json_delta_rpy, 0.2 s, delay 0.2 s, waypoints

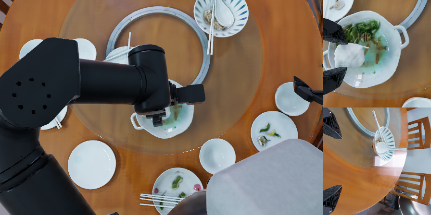R 377 -343 215, 79 21 -58, 26 -97 0, 92. L 331 115 124, 1 -3 -100, -100 3 -1, 46. Camera 169 123 1002, 19 -3 -98, -14 -99 0

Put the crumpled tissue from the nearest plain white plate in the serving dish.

{"left": {"position": {"x": -1.8, "y": 1.3, "z": -27.6}, "rotation": {"roll": 0.1, "pitch": 0.2, "yaw": -0.1}, "grip": 0.39}}
